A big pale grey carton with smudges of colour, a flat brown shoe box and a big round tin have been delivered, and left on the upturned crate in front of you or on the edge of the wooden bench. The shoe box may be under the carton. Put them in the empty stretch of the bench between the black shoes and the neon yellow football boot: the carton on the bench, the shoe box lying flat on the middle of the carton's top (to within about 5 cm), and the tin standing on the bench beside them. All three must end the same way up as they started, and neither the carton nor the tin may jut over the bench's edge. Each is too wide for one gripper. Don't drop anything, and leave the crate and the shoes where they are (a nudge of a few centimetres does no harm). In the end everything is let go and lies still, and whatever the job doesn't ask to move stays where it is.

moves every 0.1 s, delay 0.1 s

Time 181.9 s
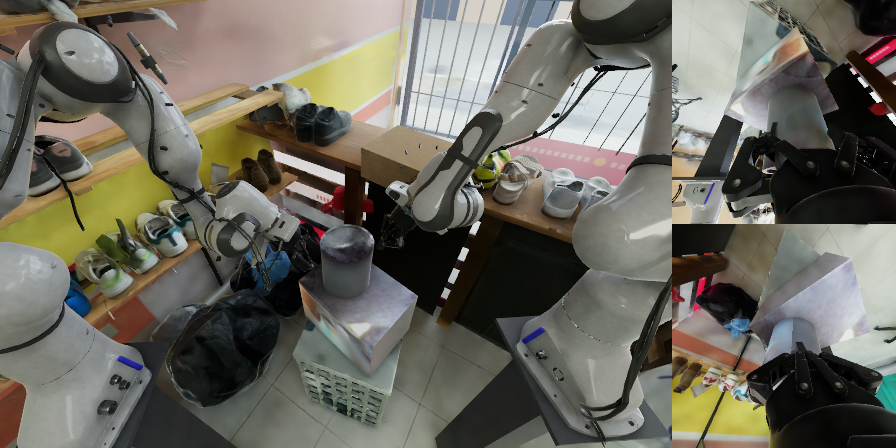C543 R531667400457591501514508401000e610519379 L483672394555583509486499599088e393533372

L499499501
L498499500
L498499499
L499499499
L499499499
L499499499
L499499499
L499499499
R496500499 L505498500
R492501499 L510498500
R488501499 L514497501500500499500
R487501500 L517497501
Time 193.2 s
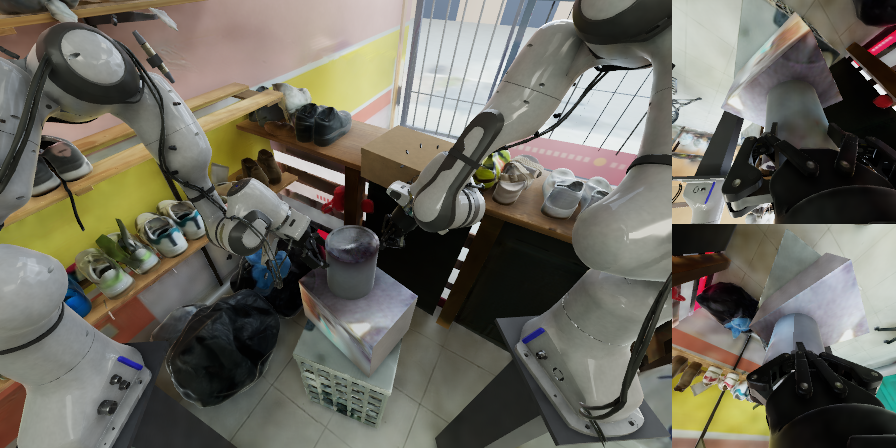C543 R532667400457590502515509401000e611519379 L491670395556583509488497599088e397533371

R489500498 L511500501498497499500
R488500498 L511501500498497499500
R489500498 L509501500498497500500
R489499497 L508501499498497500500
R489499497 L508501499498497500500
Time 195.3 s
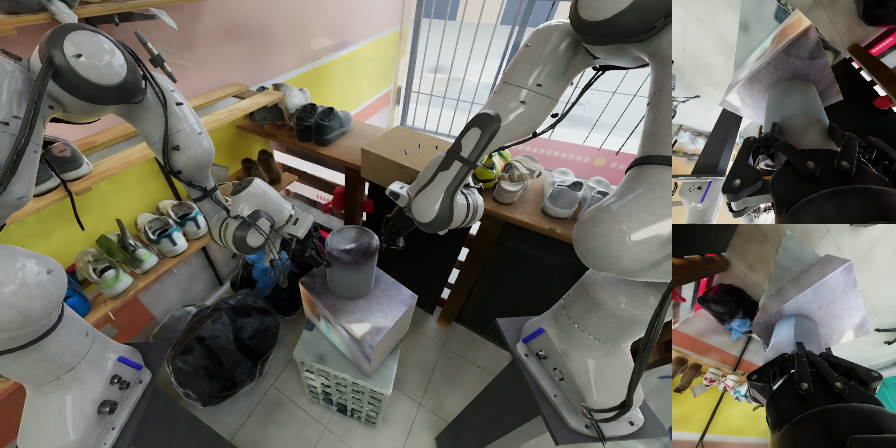C543 R532667401458591502514509401000e609519379 L493670395556583509486498599088e398534371

R440473493503498509500 L554457508505499489500
R438470495503497510500 L556451510506499488500
R438466495503497510500 L555447510506499488500
R438462494503497510500 L555443509506500488500
R438457493503497510500 L555438508506500488500
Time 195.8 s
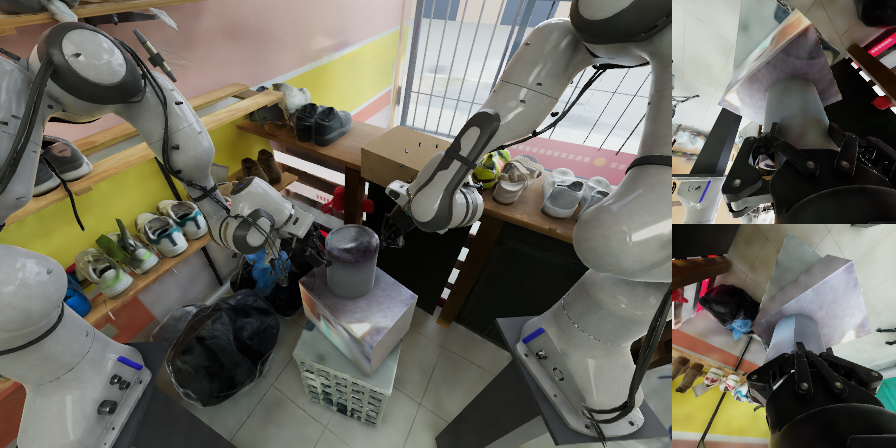C543 R532666402458591503514510401000e609518378 L493669396556583510486498599088e398533371

R439454491502497510500 L555434506505500488500
R441453487501497510500 L557433503505500488500
R443455484501498510500 L559434500505501488500
R449460477500498509500 L565438494505501488500
R454465471500498509500 L571442488505501488500
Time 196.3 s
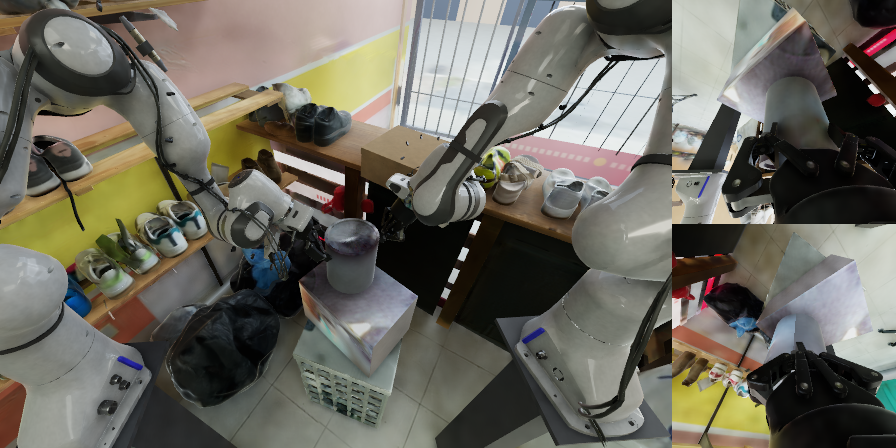C543 R532661403458591505514512402000e611514375 L493664397555583511485497599088e398529368

R462470464499498509500 L578446481505501488500
R468473460499498510500 L585448476505501487500
R471474459500498511500 L587448476505501487500
R470473461501497511500 L587447478506500487500
R463472470502497511500 L579448487507500487500
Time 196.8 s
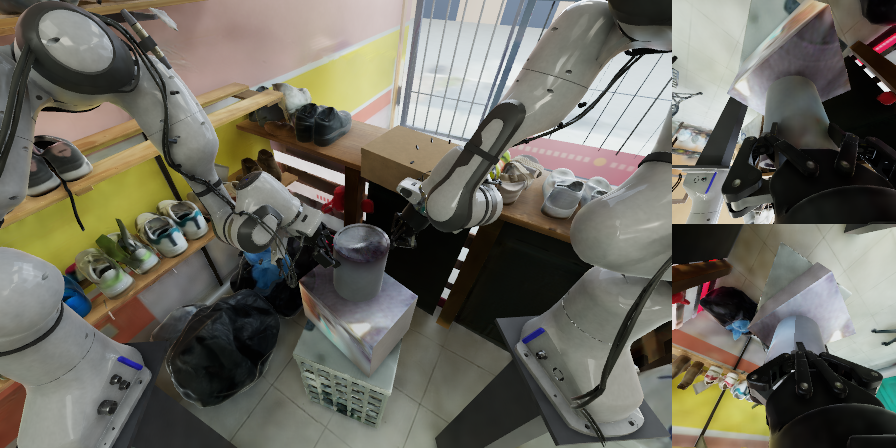C543 R538661395459591503514510401000e614511372 L499662390555583509486499599088e403527365

R456472478502497511500 L573448495508500487500
R445471490503497512500 L561449506508500486500
R436470498503496512500 L553451515508500487500
R425470508503497512500 L542453525508500487500
R416469516503497512500 L533454532508500487500
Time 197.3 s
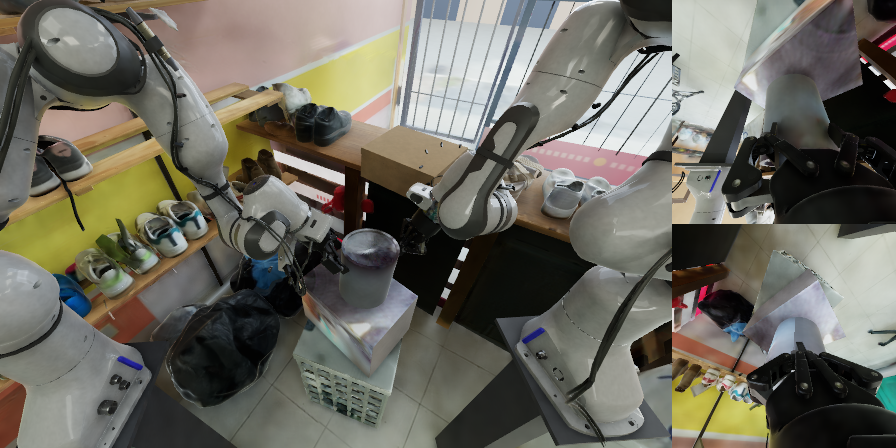C543 R543661390460591503514509401000e616510371 L505661384555583509485500599089e408526363

R409470520503497511500 L526455537508501487500
R404471520502497511500 L521457538507502488500
R408474514500497510500 L524458533506502488500
R413477507499498510500 L529458527506503488500
R423480499498498510500 L540457519506503487500
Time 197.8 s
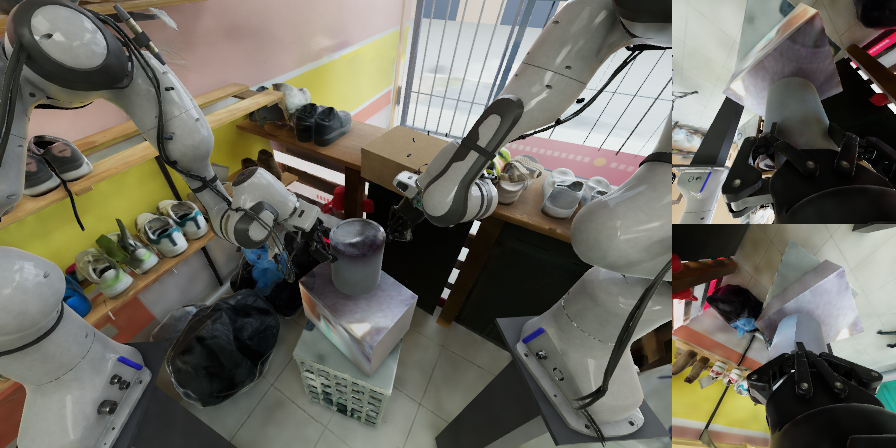C543 R535658400459591506514513402000e613510371 L497661393555583511483498599089e401526365

R431482492498498510500 L548457513507503487500
R436486488498498510500 L553461508507503487500
R439489486498498509500 L555464507507503487500
R439494486498498509500 L555469507507503487500
R439498487499498509500 L556474508507503487500
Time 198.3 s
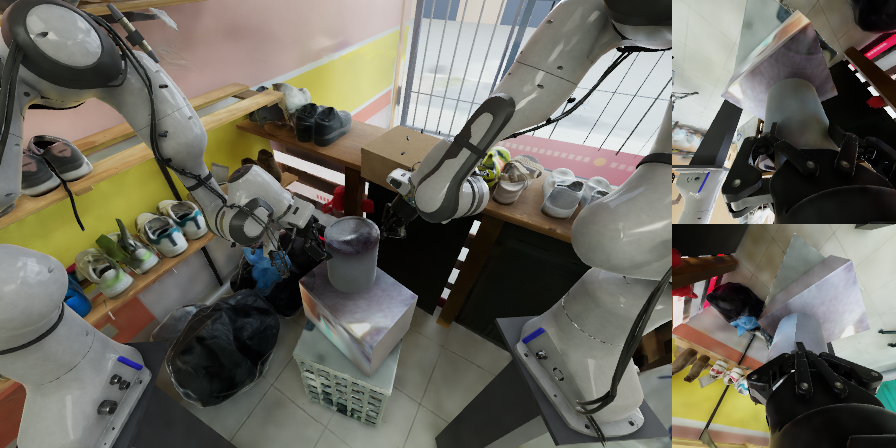C543 R531658403458591506515513402000e611511372 L493662395554583510483499599089e398526367

R439501489499499510500 L556478510508503487500
R440502491499499510500 L556480512509503487500
R443502490499499510500 L554484512508503488500
R447501489498499509500 L551486510507503489500
R452497489498499508500 L545487508506503490500
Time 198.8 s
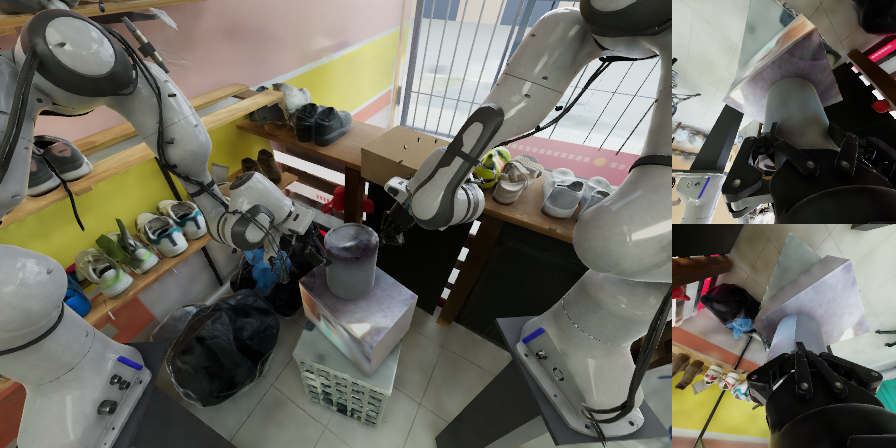C543 R531664401459591503515510402000e608515375 L492667394554584508484501599089e399530369

R458494489498499507500 L538487507505503491500
R466491493499499506500 L530485508505502493500
R474491496499499505500 L522487508504502494500
R480492498499500504500 L516490508504502495500
R487493499500500503500 L510492507503502496500
R487493499 L510492507503502496500
R487493499 L510492507503502496500
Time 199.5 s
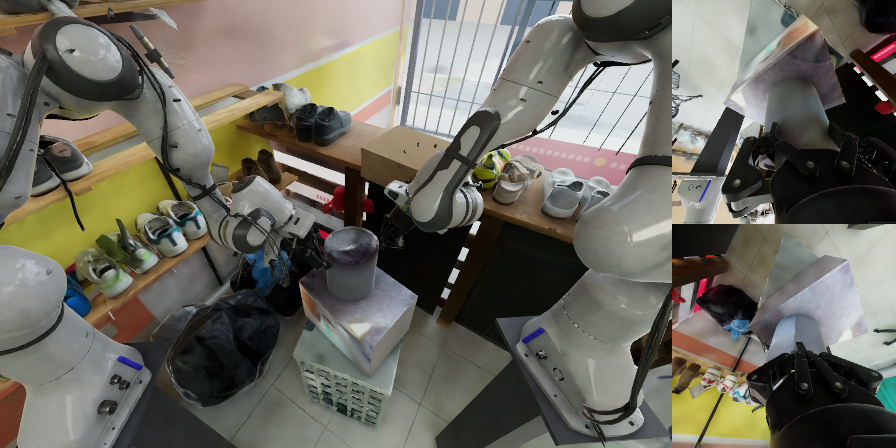C543 R531666400459591502515508401000e608517377 L492669393554584507485501599088e399531370

R487493500 L510492508503501496500
R487493500 L510492508503501496500
R487493500 L510492508503501496500
R487493500 L510492508503501496500
R487493500 L510492508503501496500
R487493500 L510492508503501496500
R487493500 L510492508503501496500
R487493500 L510492508503501496500
R487493500 L510492508503501496500
R487493500 L510492508503501496500
R487493500 L510492508503501496500
R478492498500499504500 L520488509504501495500
R469490496500499506500 L530484510505501493500
R458485495501498508500 L541474512506501490500
R447480494501498510500 L552464514508501488500
R445476496502498510500 L553458516508501487500
R443472498503498510500 L555452517509501487500
R443469498504498510500 L556448518510501486500
R443465499505498510500 L556444518510500486500
R442461498507497510500 L555440517510500485500
R442458497508496510500 L554437515509500485500
R441452496509495510500 L552431514508499484500
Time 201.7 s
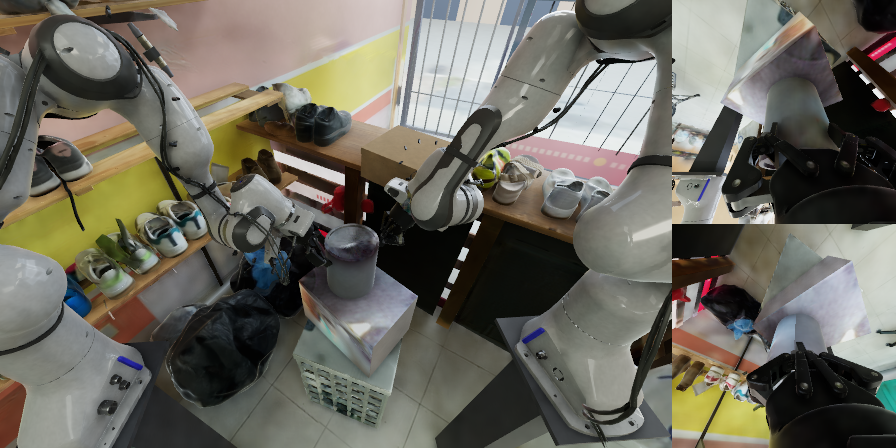C543 R531665402459591504515510402000e608516376 L492668395554584509484500599088e399531369

R439448495510494510500 L550426513508498483500
R435440500512493510500 L546418517508497482500
R432435504514492509500 L544412521508496481500
R426430512516491510500 L539406530508495480500
R421428518517490510500 L535402537509495480500
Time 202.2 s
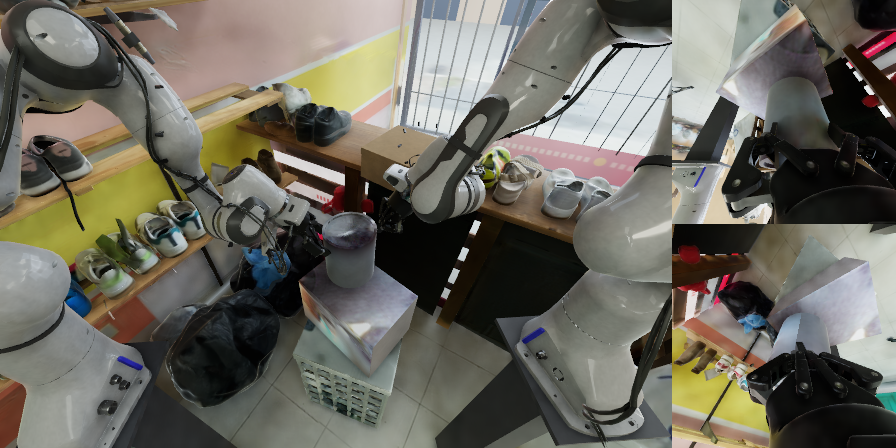C543 R529654409459590514518523404000e607510369 L491659399558581513479499598088e393527368

R414428527517489510500 L529401547509495479500
R409429533516488510500 L525401555509494480500
R500500500500500500500 L500500500500500500500
R500500500500500500500 L500500500500500500500
R497496504 L499495504
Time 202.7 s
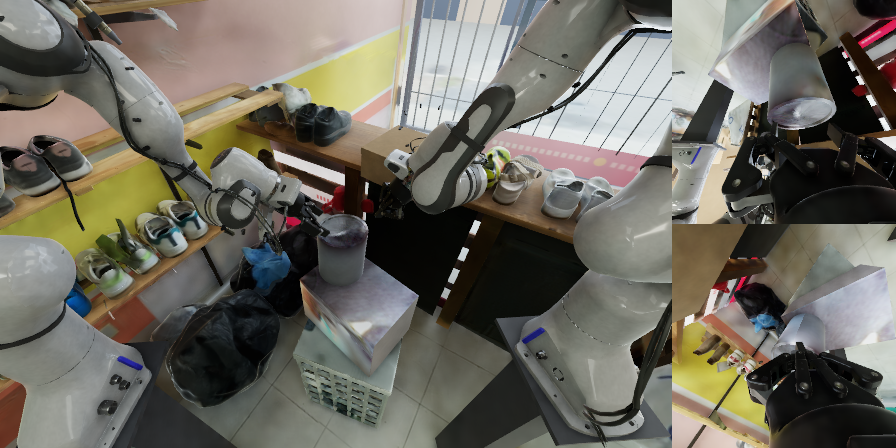C543 R529647416459589521519531407000e606505363 L491648406563576516476499597088e384524367

R504499504 L496493509
R508501503 L493495507
R509502502 L492497504
R509502501 L492498503
R509502501 L492498503
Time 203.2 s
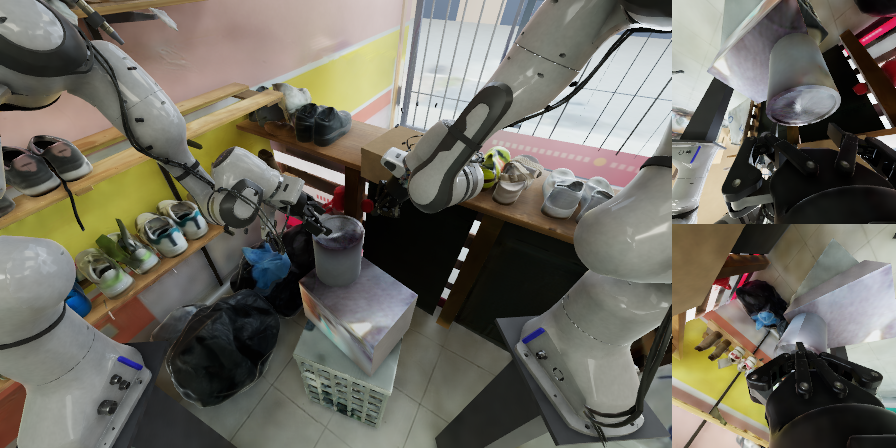C543 R527645416458588522520532407000e606505363 L493647407564575517476499597088e385524367

R509502501 L492498502
R508502501 L494499500
R506502499 L496500497
R504502498 L498500496
R502501498 L499500497
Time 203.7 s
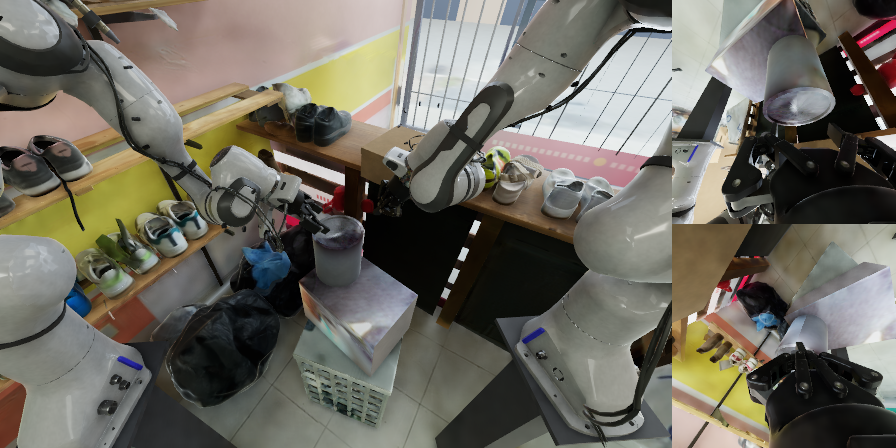C543 R529646417459588522518532407000e606505363 L491646408564575517474499597088e383524367

hold
hold
hold
hold
R494500496496501500500 L485500500500502503500
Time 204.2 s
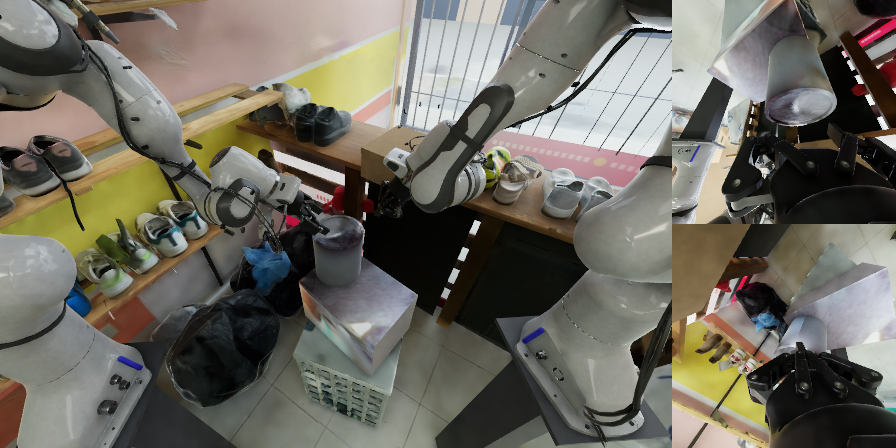C543 R529646417459589522519532407000e607505363 L491646407564575517475499597088e382524367

R488500493491501500500 L470500499500504505500
R484499491489502500500 L462500499499505506500
R481508494487503501500 L459511499500506507500
R481519496486504502500 L463523498500507508500
R482523497487504503500 L473525496500507507500
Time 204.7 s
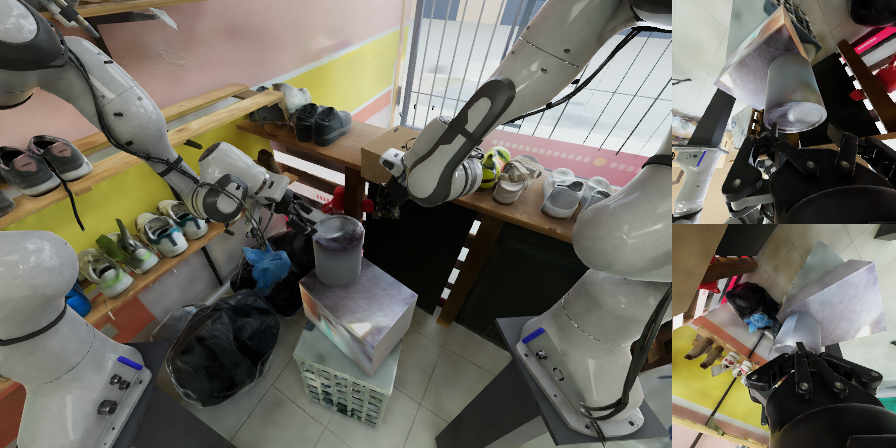C543 R528647414461591514518522404000e608506364 L480648408561578514479499598088e376523366

R483531499488503503500 L486532497500506506500
R486534501490503503500 L496535498500505505500
R488535503491502503500 L502538500500504504500
R489532503493502502500 L507535501500504502500
R489529503495500502500 L509531504
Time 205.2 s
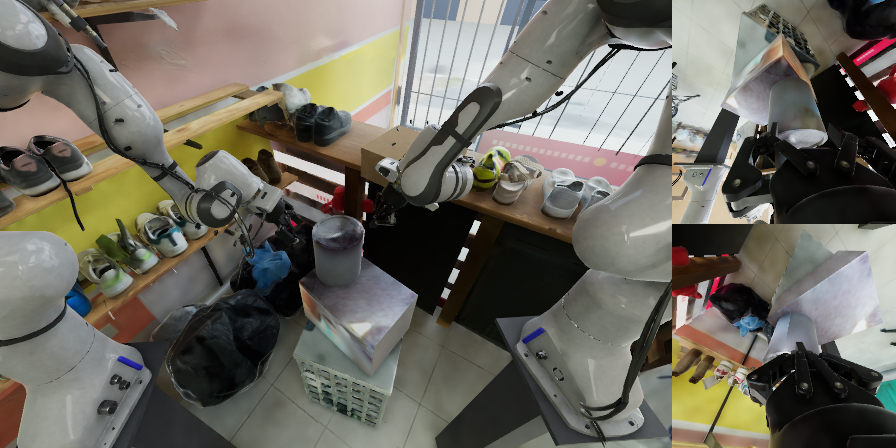C543 R526656412460591504514511402000e609512372 L473658405555583509484499599088e375525368

R489525503 L509527506
R489521503 L507524507
R490518504 L507521507
R491516504 L508519507
R491515504 L508517506
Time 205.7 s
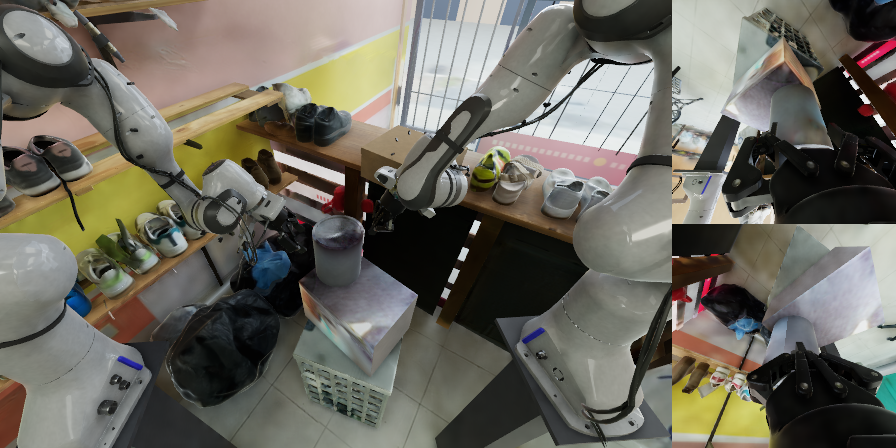C543 R525662412459591501513507401000e608517377 L473665405554584507486500599088e377529371

R491515504 L508517506
R491515504 L507517506
R491513505 L507514506
R492510505 L507512506
R492508505 L507509506
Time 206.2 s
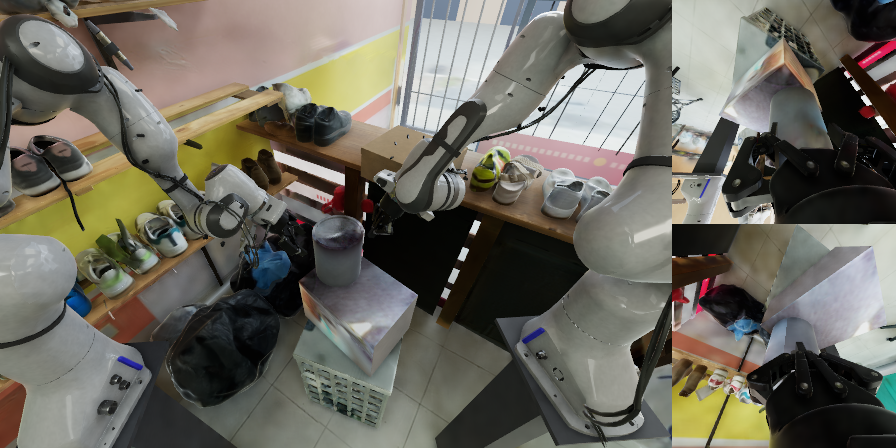C543 R525666412460591500513506401000e607519379 L474668405555583507486501599088e378532373

R492507505502499501500 L506508506
R492506504502499501500 L506507506
R492506504 L506507505
R493506503 L506507504
R495505502 L504505502
